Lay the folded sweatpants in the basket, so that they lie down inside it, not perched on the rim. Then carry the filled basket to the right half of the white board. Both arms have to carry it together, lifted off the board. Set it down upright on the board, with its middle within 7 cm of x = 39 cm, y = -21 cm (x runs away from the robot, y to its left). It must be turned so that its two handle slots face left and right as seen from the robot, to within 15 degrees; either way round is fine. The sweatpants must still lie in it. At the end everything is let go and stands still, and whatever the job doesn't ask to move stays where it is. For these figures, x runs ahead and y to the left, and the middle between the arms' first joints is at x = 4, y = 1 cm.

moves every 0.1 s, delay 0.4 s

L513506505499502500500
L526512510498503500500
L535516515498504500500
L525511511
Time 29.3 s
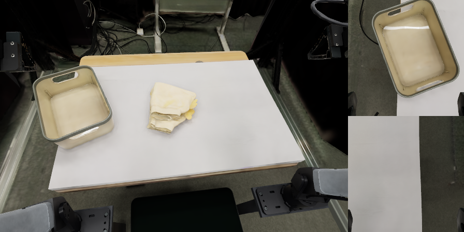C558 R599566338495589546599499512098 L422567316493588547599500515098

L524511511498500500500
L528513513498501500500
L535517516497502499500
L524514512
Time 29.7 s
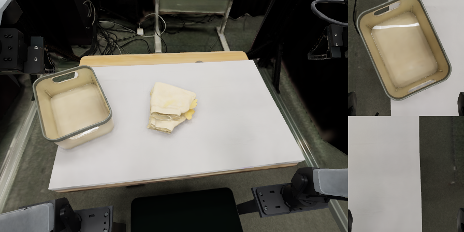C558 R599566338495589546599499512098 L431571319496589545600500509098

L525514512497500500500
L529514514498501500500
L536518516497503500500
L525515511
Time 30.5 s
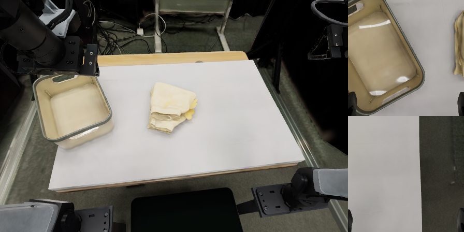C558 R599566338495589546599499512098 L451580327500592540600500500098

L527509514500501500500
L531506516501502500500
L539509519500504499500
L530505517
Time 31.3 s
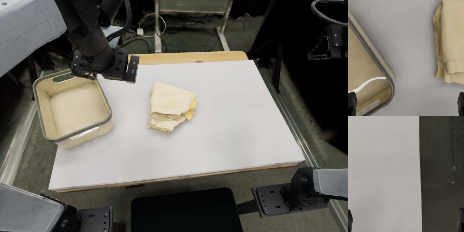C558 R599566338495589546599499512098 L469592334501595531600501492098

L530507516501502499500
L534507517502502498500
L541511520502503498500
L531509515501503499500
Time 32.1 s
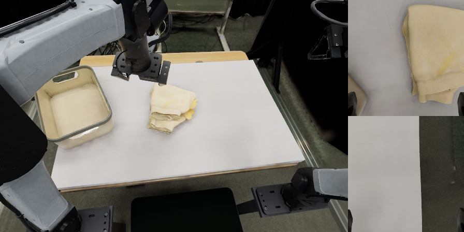C558 R599566338495589546599499512098 L488602342503596527599501484098

L527510512
L525506511502501497500
L526505511502502498500
L524506509
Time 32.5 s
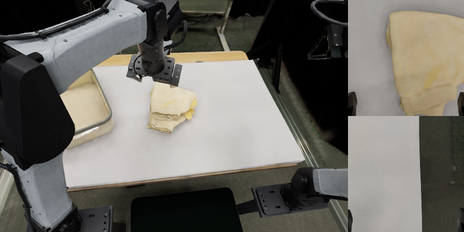C558 R599566338495589546599499512098 L496608346503597525598501481098

L521505508
L518503507501501498500
L517501508502501497500
L517501507502501497500
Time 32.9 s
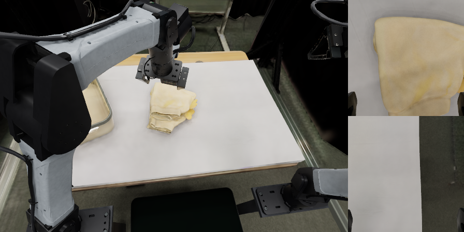C558 R599566338495589546599499512098 L501612348504597525598501480098

L518502506
L519502506
L517501505
L514499504
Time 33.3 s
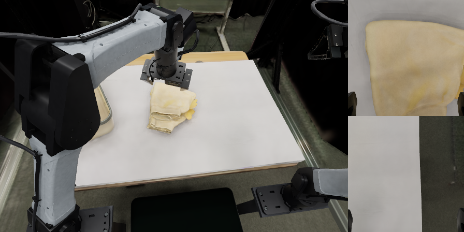C558 R599566338495589546599499512098 L503614350504597525598501479098

L512497504
L512496504
L512496503
L512496503
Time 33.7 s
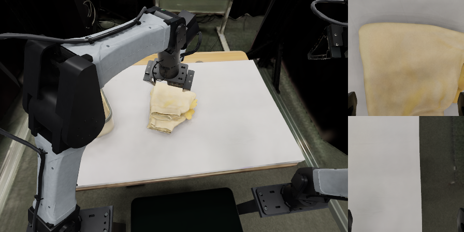C558 R599566338495589546599499512098 L505615350504597524598501479098

L509498502
L506499501
L503500501
hold
hold
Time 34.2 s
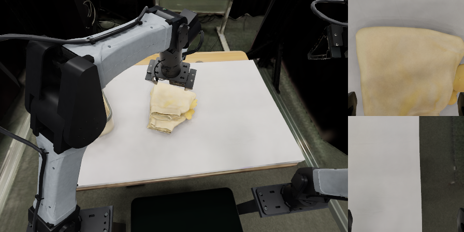C558 R599566338495589546599499512098 L507614351506596526598500479098

hold
hold
L503512508497503501500
L507524517495505502500
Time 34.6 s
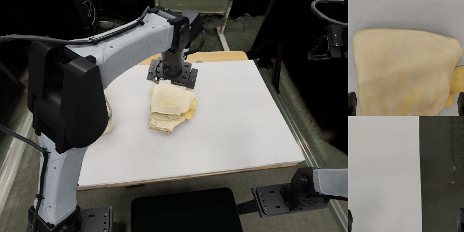C558 R599566338495589546599499512098 L508614351506596526598500479098

L505530517494505503500
L500534513494505503500
L497528510496504502500
L496522509497504501500
L495516510498503501500
L493514508
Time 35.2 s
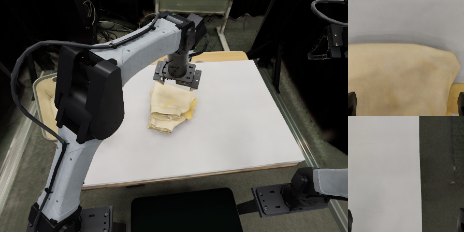C558 R599566338495589546599499512098 L512623356506597522597500475098

L492513506
L491514504
L489518500497501502500
L487521498496501503500
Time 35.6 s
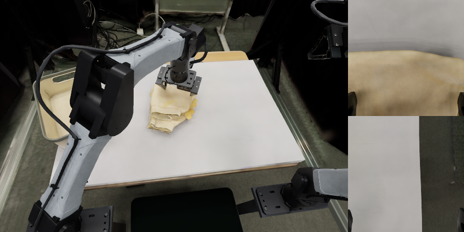C558 R599566338495589546599499512098 L514629358506598519596500472098

L486523497496500503500
L487523497496500503500
L486523496495500503500
L485521494495500504500
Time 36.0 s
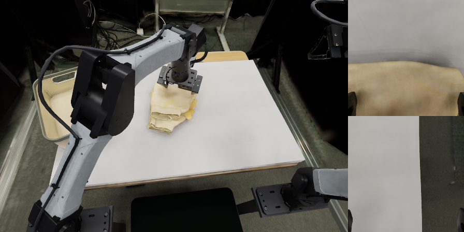C558 R599566338495589546599499512098 L515630360508597522596498472098

L485521494495500504500
L485521493494500504500
L485520493494500504500
L485520492494500504500
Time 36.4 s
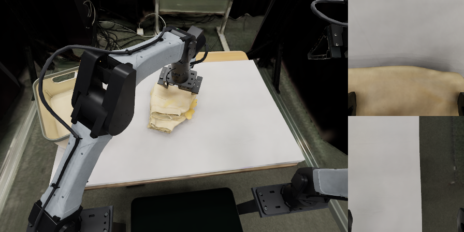C558 R599566338495589546599499512098 L515631361509597524596498472098

L485520492494500504500
L485519493494500504500
L487516493494499503500
L488515494495499503500
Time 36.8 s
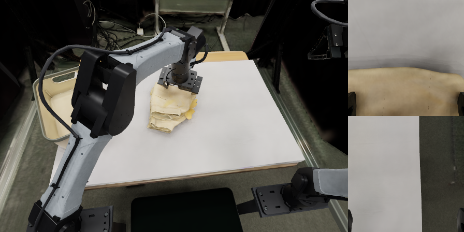C558 R599566338495589546599499512098 L515632361509597524596498471098

L488515494495499503500
L488514494495499503500
L489513494496499503500
L489513494496499503500
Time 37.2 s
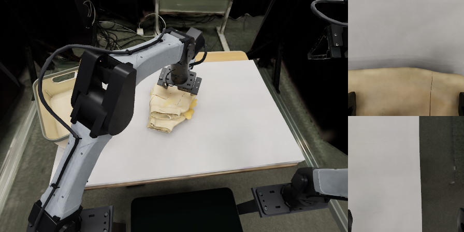C558 R599566338495589546599499512098 L515633361509597523596498471098

L490512494496499504500
L490512494496499504500
L490511494496499504500
L490511494496499504500
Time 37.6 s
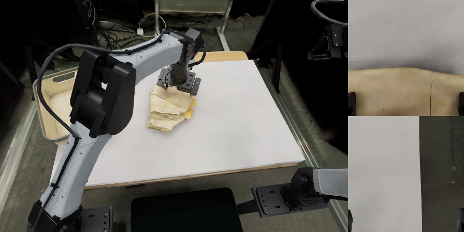C558 R599566338495589546599499512098 L514633361509597523596498471098

L490511495496499503500
L491511495496499503500
L491511495496499503500
L491511495496499504500
L491511495496499504500
L491510495496499503500
L492510495497500503500
L492510495497500503500
L492510495497500503500
L493509496497499503500
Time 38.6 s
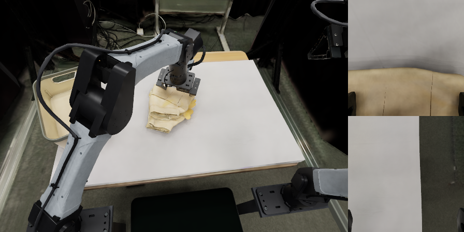C558 R599566338495589546599499512098 L514634361509597522596498471098

L493509496497499503500
L493509496497499503500
L493509496497499503500
L493509496497499503500
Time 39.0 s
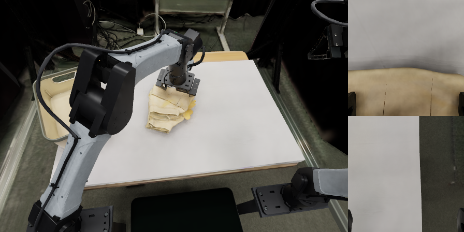C558 R599566338495589546599499512098 L514634361509597522596498471098

L493509496497499503500
L493509496497499503500
L493509496497499503500
L493509496497499503500
L493509496497499503500
L493509496497499503460
L493509496497499503460
L496509495497500503460
L498508495498500502460
L500507496498500501460
L499511496497500502469
L501509497498500501484
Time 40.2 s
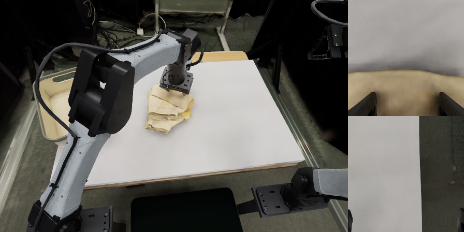C558 R599566338495589546599499512098 L512634361507597521596499472049

L503505499499501500490
L503505499499501500490
L503505499499501500490
L503505499
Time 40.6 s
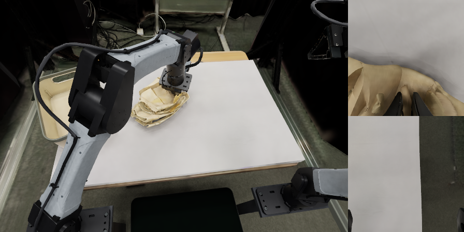C558 R599566338495589546599499512098 L511635360506598520596500472011

L503505499
L503505499
L503505499
L503505499
L503505499
L503505499
L503505499
L503505499
L503505499
L503505499
L503505499
L503505499
L501483492
L499462485
L496441480501500499490
L499422485506499496490
L507425498511499493490
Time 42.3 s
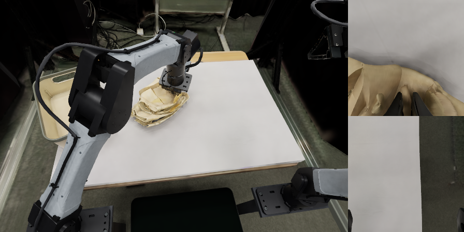C558 R599566338495589546599499512098 L511635360506598519596500472011

L513430508515499491490
L511419507518497490490
L511425506516497490490
L513428509517498490490
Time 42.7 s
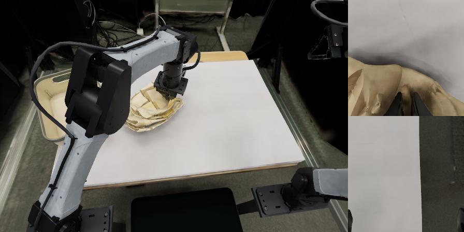C558 R599566338495589546599499512098 L504630349497600507596504472011

L509417505519496490490
L509426504517497491490
L511430507518498491490
L505419504521494491490
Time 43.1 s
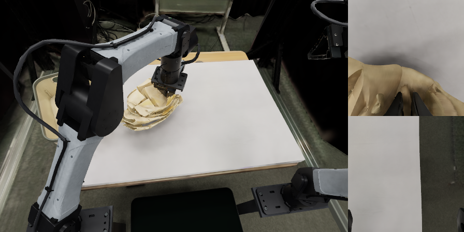C558 R599566338495589546599499512098 L504623349499600509597503475011

L504427504520495492490
L498411499523491491490
L499423499520493492490
L493419494521489493490
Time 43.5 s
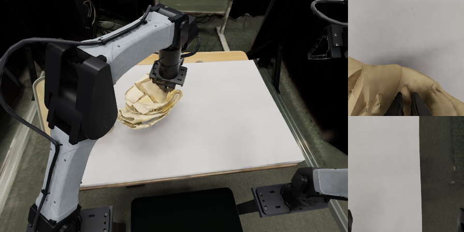C558 R599566338495589546599499512098 L503617347499599512598503479011

L487414490523486493490
L490424492521489493490
L487416491523487492490
L483414488523485493490
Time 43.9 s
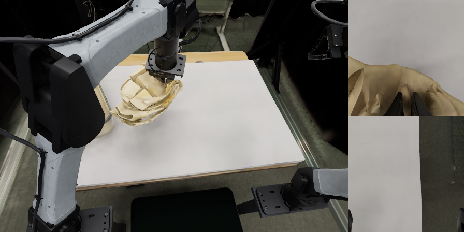C558 R599566338495589546599499512098 L501603346501598522599502487011

L488426491521488493490
L484419494524486492490
L488429497522489492490
L481422494523486492490
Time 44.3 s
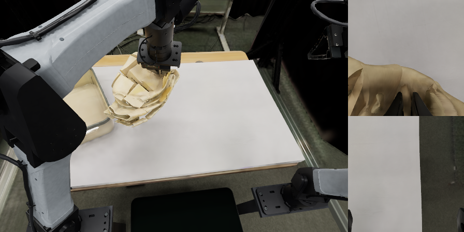C558 R599566338495589546599499512098 L495591342496595530600504500011

L486431495521490491490
L477432496522487492490
L468434495521485493490
L466438495520485494490
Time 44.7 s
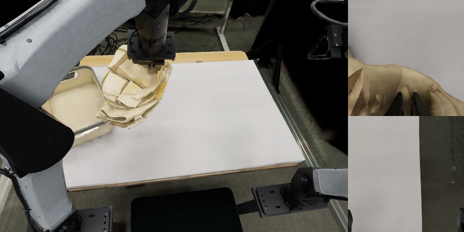C558 R599566338495589546599499512098 L491582340492593537599504512011

L459444498519483494490
L454449500519482495490
L453455498517482496490
L451461496515482497491
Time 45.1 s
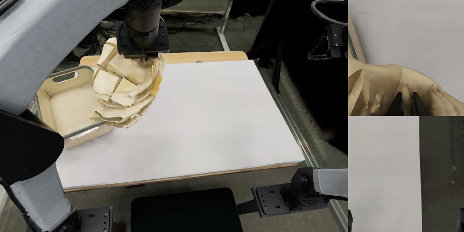C558 R599566338495589546599499512098 L484576338486590541597504523010

L451464496514482498491
L452466496514483499491
L452465495514483499491
L451465495514483500491
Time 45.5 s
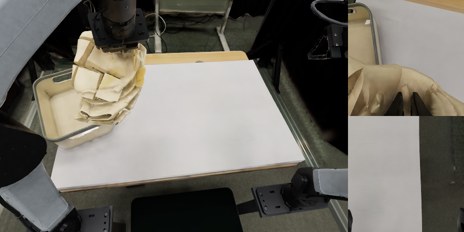C558 R599566338495589546599499512098 L472572340479588543592503540010

L453465495514484500491
L453466494514484501491
L454466493514484501491
L456466493514485501491
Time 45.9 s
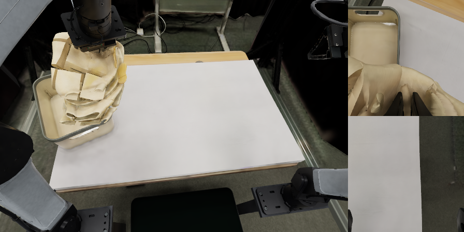C558 R599566338495589546599499512098 L457572341470587538583504555010

L468465494514489501491
L474465494514491501491
L477465494514491502491
L476466494514491502491
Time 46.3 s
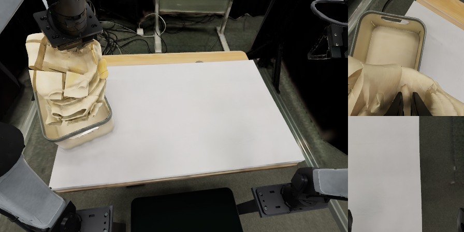C558 R599566338495589546599499512098 L443573341462587533573506569010

L478466495514492502491
L481467495513493502491
L484467495513495502491
L486467496513495502491
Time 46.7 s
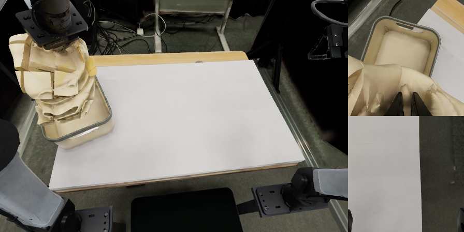C558 R599566338495589546599499512098 L436573340459586530566506575010

L486468496513495502491
L486468497513495502491
L487468497513495502491
L491468497513497502491
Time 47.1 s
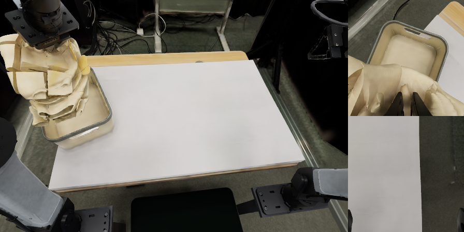C558 R599566338495589546599499512098 L432573340457586528563506578010

L494468498513498502491
L495468498513498503491
L495468498513498503491
L495468498513498502491
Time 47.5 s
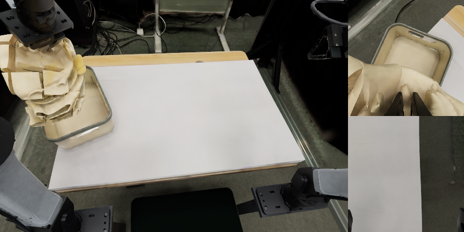C558 R599566338495589546599499512098 L430573340456585527560506580010

L496469498512499502491
L498473498510499501491
L499481499507499501491
L500493500503500500491
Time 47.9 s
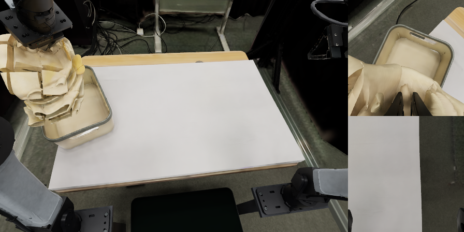C558 R599566338495589546599499512098 L429572340454584528559505580010

hold
L501503501
L501503500
L501503500
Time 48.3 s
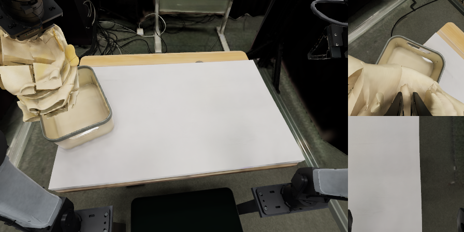C558 R599566338495589546599499512098 L428564339453581535558498581010

L501503500
L501503500
L501503500
L501503500
L501503500
L501503500
L501503500
L501502500
hold
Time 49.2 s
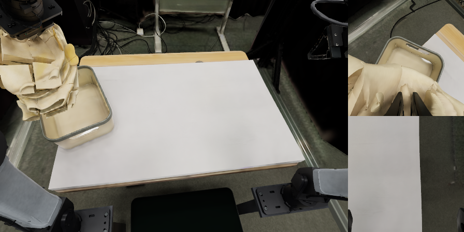C558 R599566338495589546599499512098 L428564339453581536558498581010

hold
hold
hold
R486504502499498502494 L497510504497500498491
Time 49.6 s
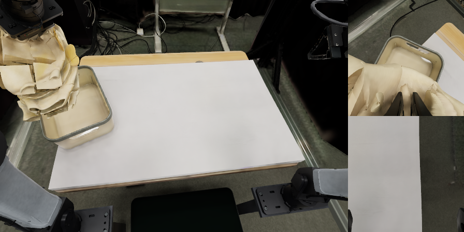C558 R599566338495589546599499512098 L428564339453581536558498581010

R471508505498497505494 L494520508495500495491
R460512506496496507489 L491528511494500493491
R470512506496499506489 L494526510494500494491
R470513506496500506489 L496528511493501493491
R465513507496499507489 L496528512493501492491
R458515507495498508489 L493532513492501491491
R469513506495500507489 L496527511493501492491
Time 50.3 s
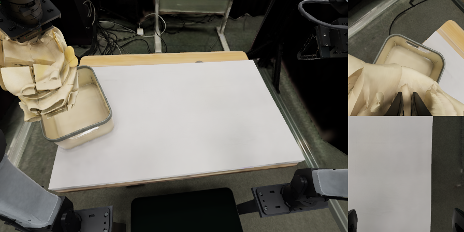C558 R590568339489590543598503518084 L426570341457584532558498582010

R468514505495500507489 L496528511494501492491
R463513505496499508489 L496528512494501492491
R456515505495497509489 L494532512493501491491
R466513503494498507489 L496528510494501493491
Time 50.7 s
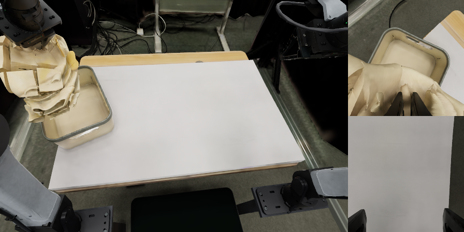C558 R579571341483590540597509521068 L423577344464589527557499582010

R466513504494499507490 L497527509495501493491
R462513505495498508494 L497527508495501493491
R455514506495497509500 L496532509494501493491
R466512502494498507500 L497528507495501494491
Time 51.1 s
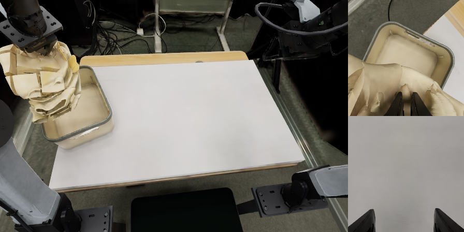C558 R568574343476590537596515524051 L421584347470593522557499582010

R465513501494498507500 L499528505495501495491
R462512503495497508500 L500527505496500496491
R454513504494496509500 L499531505496500496491
R465512502494497507500 L499527503496500496491
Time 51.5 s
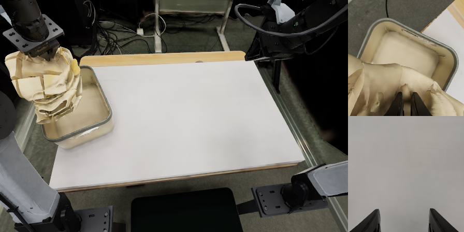C558 R557578345470590532594522527046 L420591349476595519558499581010

R464509503495497507500 L499528502496500496491
R461505505496497508500 L499528503497500497491
R453506506496496509500 L499532502496500496491
R463504504497497508500 L499526501496499497491
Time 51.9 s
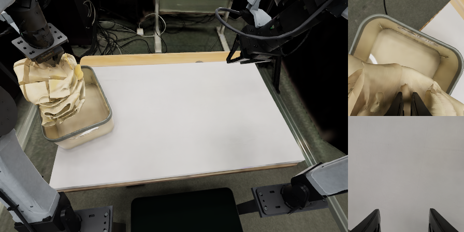C558 R545583347464589527591528529046 L420598351478596517558499581010

R463502504497497509500 L499526501496499497491
R459501505497497509500 L499526502497499497491
R452504506496495510500 L499530501497499497491
R462504503496496508500 L499526500496499497491
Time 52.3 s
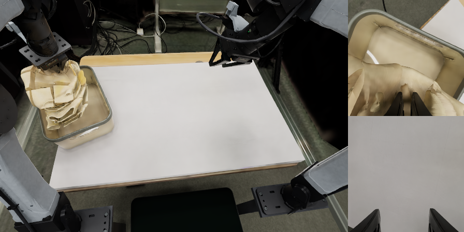C558 R534587348458588522588534531046 L419605351480597516559498581010

R463503503496496508500 L500525499496500497491
R458501505497496509500 L500525500497500497491
R451502506497495510500 L500528500497500498491
R462504502496496508500 L500524499497499498491
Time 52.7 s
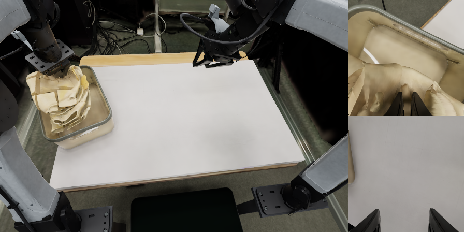C558 R523590350452586517585541533046 L419611352482597515558498581010

R462504502496496508500 L500524499497499498491
R458501504496496509500 L500524499498499498491
R453502504496495510500 L500526499497499498491
R462504501496496508500 L500523497496499498491
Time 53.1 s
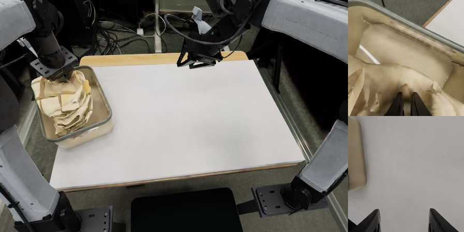C558 R512593352446583513581547535046 L419616352483597514559498581010

R467503500496496507500 L500521498497499498491
R470500501497497507500 L499519499498499498491
R471498502498496507500 L499518499498499498491
R474500500497497506500 L500517498497499498491
